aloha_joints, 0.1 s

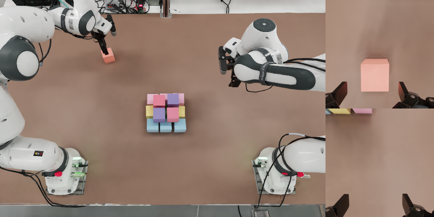R joints 10 -12 20 -144 6 134 -64, 385 -299 193, 0 0 -100, 100 1 0, 86. L joints -6 30 -9 -102 6 133 53, 633 370 99, -1 0 -100, -95 -32 1, 86. Camera -93 29 1035, 35 0 -94, 0 -100 0
[-0.109, 0.522, -0.165, -1.788, 0.097, 2.317, 0.929, 1.00, 0.169, -0.213, 0.353, -2.519, 0.104, 2.337, -1.125, 1.00]

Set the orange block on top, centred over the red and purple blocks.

[-0.117, 0.581, -0.157, -1.788, 0.110, 2.377, 0.919, 1.00, 0.169, -0.213, 0.353, -2.519, 0.104, 2.337, -1.125, 1.00]
